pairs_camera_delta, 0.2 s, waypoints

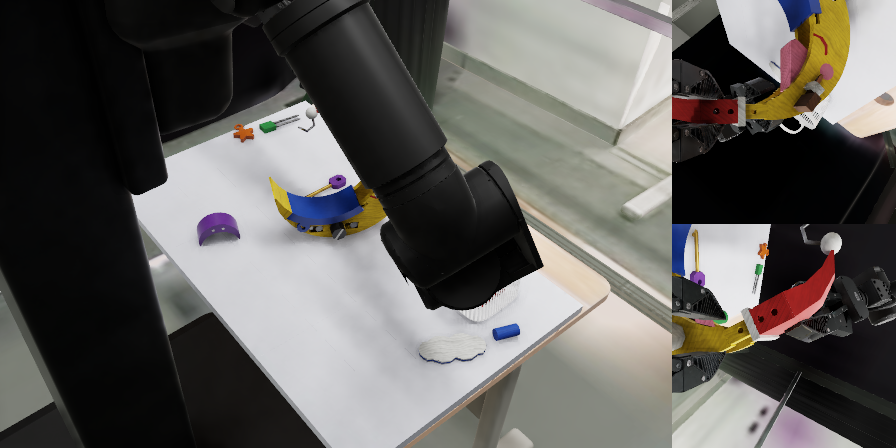R 94 -129 1192, -17 -55 82, 90 -42 -9, 34. L 30 -193 1169, 56 76 -33, 67 -65 -37, 25. Camera 898, 0 -73 -68

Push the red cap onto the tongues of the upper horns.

R: position x=+0 y=+0 z=+0 rotation rx=+0.0 ry=-0.1 rz=+0.0 grip=-34 | L: position x=+8 y=+5 z=+7 rotation rx=+0.0 ry=-0.1 rz=-0.2 grip=-25
